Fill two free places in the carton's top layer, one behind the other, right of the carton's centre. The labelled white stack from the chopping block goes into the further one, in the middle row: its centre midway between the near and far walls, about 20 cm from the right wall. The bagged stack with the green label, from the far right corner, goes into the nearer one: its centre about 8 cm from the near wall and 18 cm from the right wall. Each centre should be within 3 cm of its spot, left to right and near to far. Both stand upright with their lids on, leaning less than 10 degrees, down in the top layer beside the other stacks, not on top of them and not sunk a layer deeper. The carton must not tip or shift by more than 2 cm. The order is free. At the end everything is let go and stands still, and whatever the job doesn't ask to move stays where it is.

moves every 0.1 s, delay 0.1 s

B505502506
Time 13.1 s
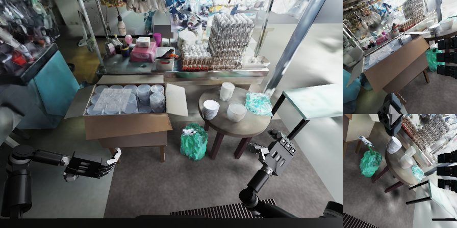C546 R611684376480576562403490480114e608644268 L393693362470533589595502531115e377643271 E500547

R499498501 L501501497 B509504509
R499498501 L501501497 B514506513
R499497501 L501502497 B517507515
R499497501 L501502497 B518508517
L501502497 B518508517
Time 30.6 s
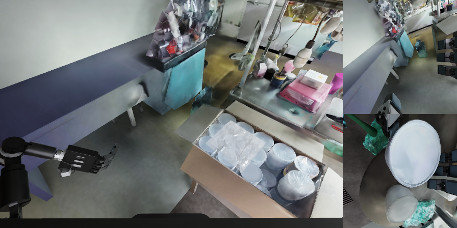C546 R745720256507598480401509510088e654627232 L400683360470534589595502532115e386646272 E500547

R501470518499484496500e526469483
R497466520499483495500e529462483
R491463522499482496500e529459486
R485461522499481497500e528455489
R478459524500480497500e527454492
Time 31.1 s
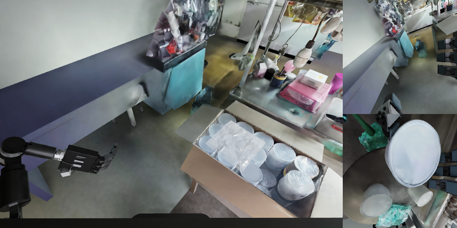C546 R742704266519597483403515479088e668610225 L400683360470534589595502532115e386646272 E500547

R471459522500481498500e526452497
R464459520500481499500e525451501
R460459517500482500500e523451506
R456460514501484502500e521453510
R454461512501485503500e518456514
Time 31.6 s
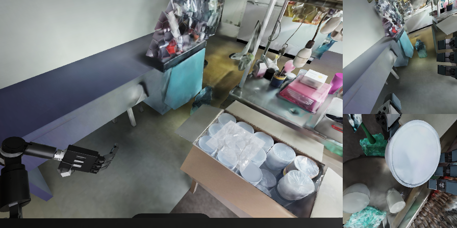C546 R724683277525596491416517448088e680586225 L400683360470534589595502532115e386646272 E500547

R454463509500487503500e515459516
R456465506500489504500e513463518
R460468505501491505500e510469519
R464470504500493504500e508473519
R469475502500495504500e506477517
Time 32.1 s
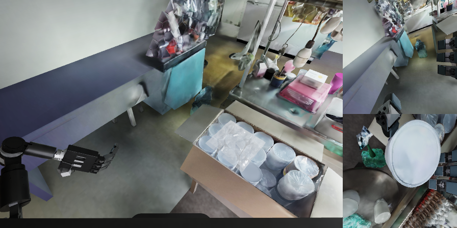C546 R701664280519598497427512432088e687567233 L400683360470534589595502532115e386646272 E500547

R475480501500496503500e504483514
R482485501500498502500e503487511
R491491501e502493507
R497496501e501496503
hold
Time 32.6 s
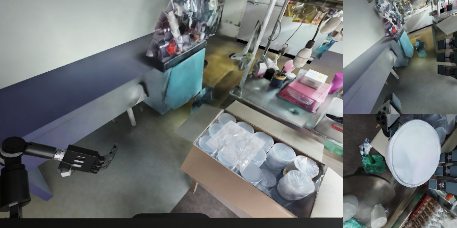C546 R691656281515599498430509429088e689560239 L400683360470534589595502532115e386646272 E500547

hold
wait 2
R496502508e501502504
R487508529502501502500e504510513
R475512554504502503500e507518524
R464510573505502503500e507521534
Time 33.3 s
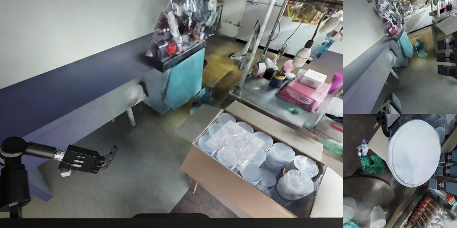C546 R687659288515599498429510430088e690562243 L400683360470534589595502532115e386646272 E500547

R455503581504501503500e507519541
R450494578502499502500e505512544
R450486568500497500500e502504542
R455480553499496499500e501497536
R465480537499496498500e500493527
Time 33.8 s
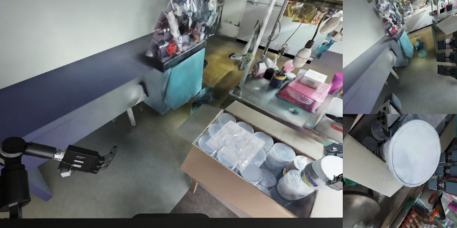C546 R663657325514599502429511430088e692569262 L400683360470534589595502532115e386646272 E500547

R479486521499497499500e499494515
R492494508e500496506
R499499501
hold
hold
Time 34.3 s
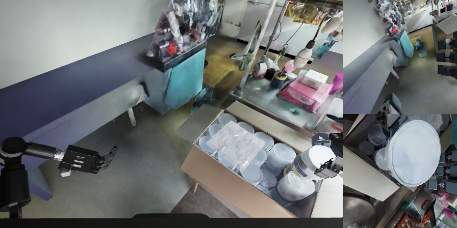C546 R656654332515599500432510428088e692567268 L400683360470534589595502532115e386646272 E500547

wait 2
R498504502499501499500e500504496
R492515506496502498500e500517488
R479525512493501499500e498531480
R464528519492499501500e495542479
R452523523493496503500e491548483
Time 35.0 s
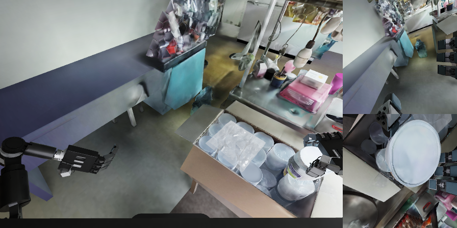C546 R651661336519598493432508427088e692575264 L400683360470534589595502532115e386646272 E500547

R450512524495494504500e489542490
R464504517498495503500e492528495
R485500507e496511498
R497500501
hold
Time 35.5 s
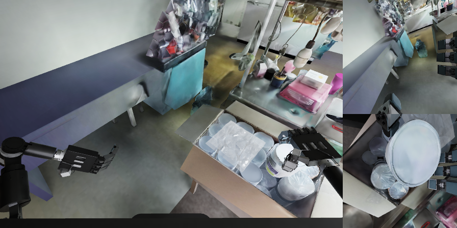C546 R634666343516598488437501423088e688591259 L400683360470534589595502532115e386646272 E500547

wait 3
R500506499
R500512498
R500508498
R500508499
R500511500
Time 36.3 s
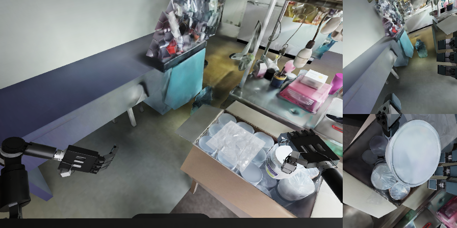C546 R634670343516598488437501423088e687594258 L400683360470534589595502532115e386646272 E500547

R500513500
R499514499
R499514500
R499513500
R500513500
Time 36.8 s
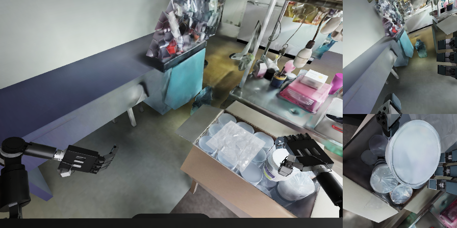C546 R634677343517598488437501423088e685598256 L400683360470534589595502532115e386646272 E500547

R500508500
R499508500
R499512500
R500514499
R500513499
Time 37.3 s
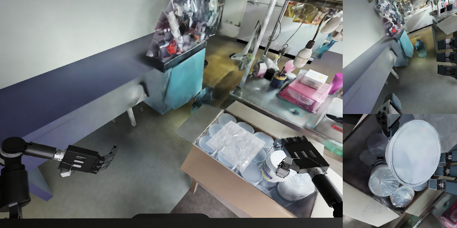C546 R634683343516598489437502423088e683603255 L400683360470534589595502532115e386646272 E500547

R500513500
R499513501
R499514500
R499514500
R500514500
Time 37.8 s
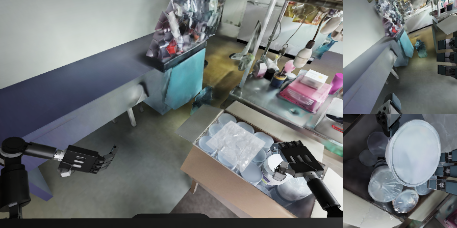C546 R634690342517598488437501423088e680607254 L400683360470534589595502532115e386646272 E500547

R500513500
R499514500
R499514500
R499513500
R500513499
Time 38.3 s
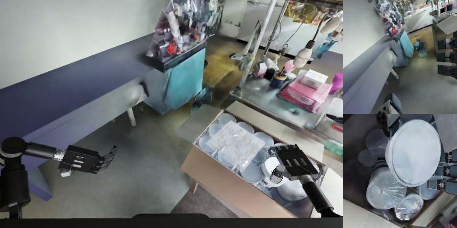C546 R634698342517598488437501423088e677612253 L400683360470534589595502532115e386646272 E500547

R500508499
R501507501
R502511503
R503513503
R502508502
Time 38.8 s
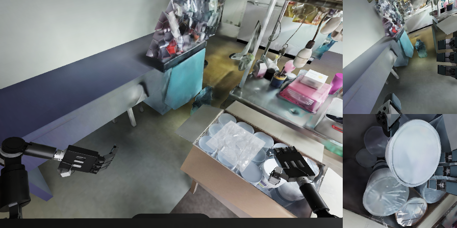C546 R635703343516598488437501423088e675615253 L400683360470534589595502532115e386646272 E500547

R505505505
R508505508
R507503506
R507500507
R508499509
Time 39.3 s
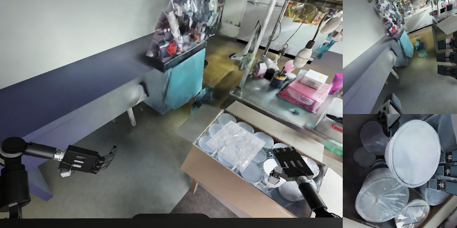C546 R637707345516598488437501423088e674617255 L400683360470534589595502532115e386646272 E500547

R508498508
R507497507
R505497504
R504498502
R503499501500500499518
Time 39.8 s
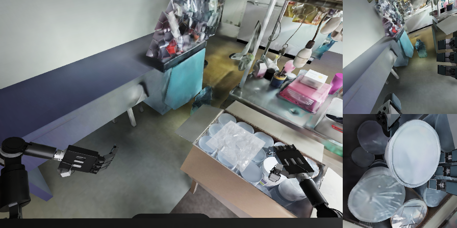C546 R638706348514598487437499422088e675616256 L400683360470534589595502532115e385646272 E500547

R503499501500500499518
R504499501500500499506
R504499501
R503499501
R503499501
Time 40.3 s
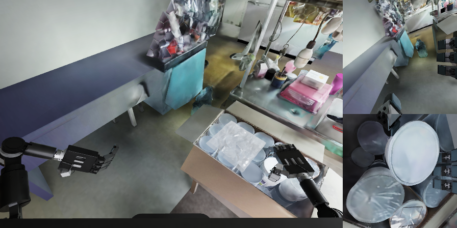C546 R638706348514598487438498422103e676615256 L400683360470534589595502532115e386646272 E500547

R503499501
R502499500500500499513
R501499499500500499513
R500499499
R500499499
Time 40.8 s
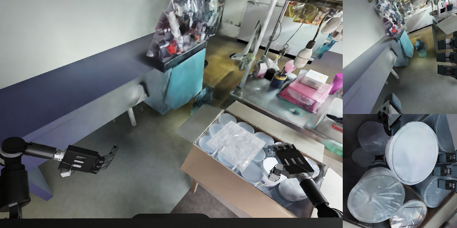C546 R638706348514598487438498422114e676615256 L400683360470534589595502532115e386646272 E500547

R500498499
R500497499
R500493500
R501489500
R502487500
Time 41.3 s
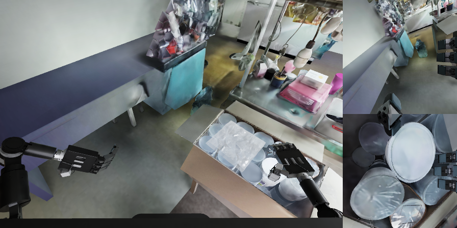C546 R637703348514598488438499422114e677614256 L400683360470534589595502532115e386646272 E500547

R502486501
R501485500
R501485500
R501486500
R500486499
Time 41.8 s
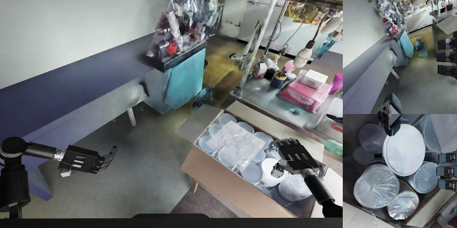C546 R639696349515598488437501422114e679610256 L400683360470534589595502532115e386646272 E500547

R500490499
R501496500
hold
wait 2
R495503497504500497500
R491506494507500494500
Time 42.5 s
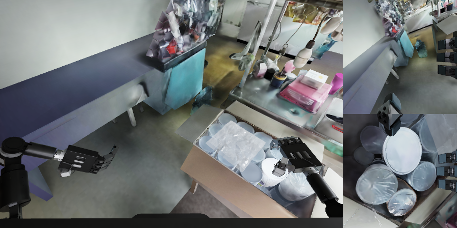C546 R639693349517598490437503422114e680608256 L400683360470534589595502532115e386646272 E500547

R489507493507500494500
R489506494507500495500
R493509496507500494500
R497512497507500494500
R496514497507500494500
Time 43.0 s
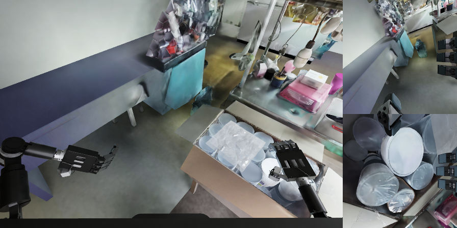C546 R636697346528596502438519424114e673618253 L400683360470534589595502532115e386646272 E500547

R497513497507500494500
R497507498504500497500
R498506499504500497500
R499509500505500496500
R498510499505500495500
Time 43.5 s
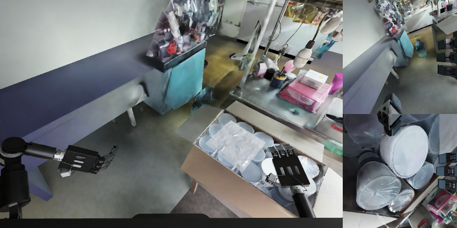C546 R635703345536593511440532426114e665626252 L400683360470534589595502532115e386646272 E500547

R498509499505500496500
R498507499504500497500
R500505501503500498500
R502504504
R503503504501500499500
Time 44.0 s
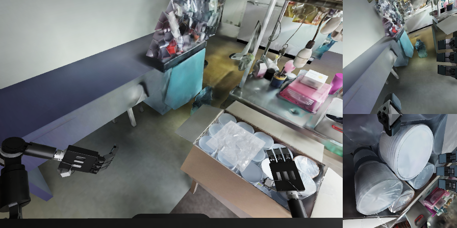C546 R635707345541589518442541429114e658631252 L400683360470534589595502532115e386646272 E500547

R501502502
R502501502
R503500503
R503500504
R502500503
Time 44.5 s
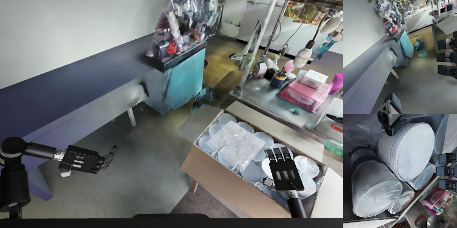C546 R636708346541589519443541429114e657632253 L400683360470534589595502532115e386646272 E500547

R502500502
R502500502
R502500502
R502500502
R502500502
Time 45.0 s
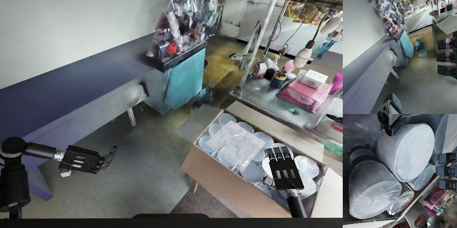C546 R636708347541589519443541429114e657632253 L400683360470534589595502532115e386646272 E500547

R503500502
R502500502
R501500501
R502500501
R502500502
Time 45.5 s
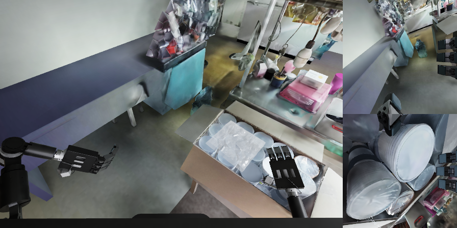C546 R637708348541589519443541429114e658632254 L400683360470534589595502532115e386646272 E500547

R502500502
R502500502
R502500502
R502500501
R501500501
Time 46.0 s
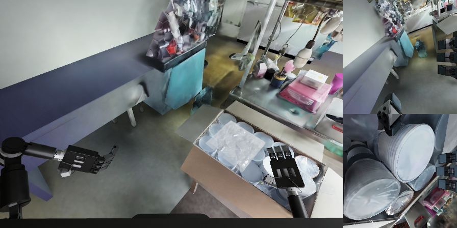C546 R638708349541589519443541429114e658632254 L400683360470534589595502532115e386646272 E500547

hold
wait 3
R498497497
R495495493499500501500
R496491496497500503500
R499487498495500504500
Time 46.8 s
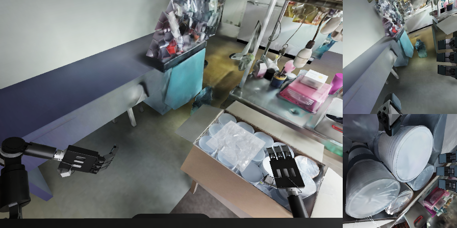C546 R637707348540590518442540429114e659631254 L400683360470534589595502532115e386646272 E500547

R501485500495500504500
R502486500495500504500
R502487500495500504500
R502486500495500504500
R503486501495500504500
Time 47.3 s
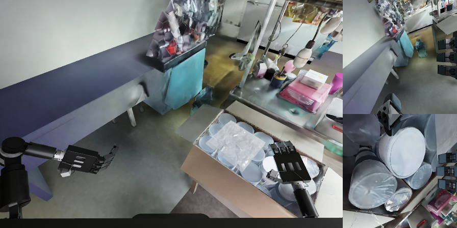C546 R637700348533594509440529426114e668623253 L400683360470534589595502532115e386646272 E500547

R504486501495500505500
R504486501495500505500
R504486501495500504500
R503491501497500502500
R502497500
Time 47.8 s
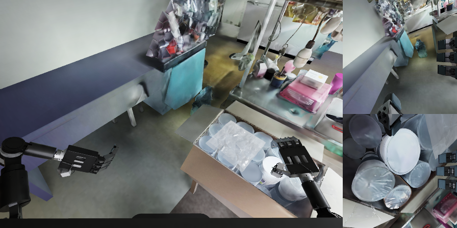C546 R638692349526597501438518424114e676614254 L400683360470534589595502532115e386646272 E500547

hold
hold
hold
R505498504501502500500e499501501
R518493517503508498500e495507505
R536487531506517496500e490514509
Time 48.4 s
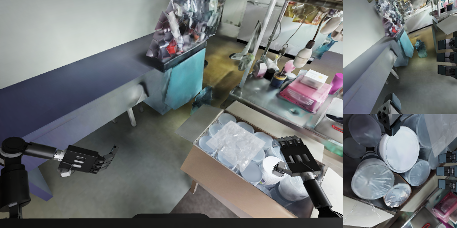C546 R641692350527596501436518425114e676614255 L400683360470534589595502532115e386646272 E500547

R552482538507525495500e484520515
R563481537507531495500e479524520
R568484527504535497500e475525525
R567489514500540499500e472525531
R557497500496541503500e469523536
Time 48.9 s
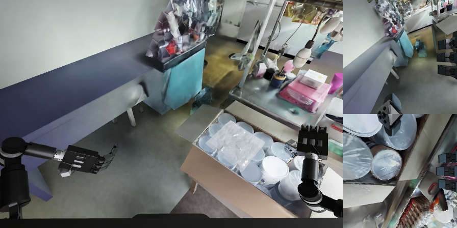C546 R673683367536593492410532470114e666625265 L400683360470534589595502532115e386646272 E500547

R540505488492539507500e468518538
R521512479488536510500e469514539
R501516477486532513500e470509539
R486516479486526515500e473505536
R477513483487519515500e478501530
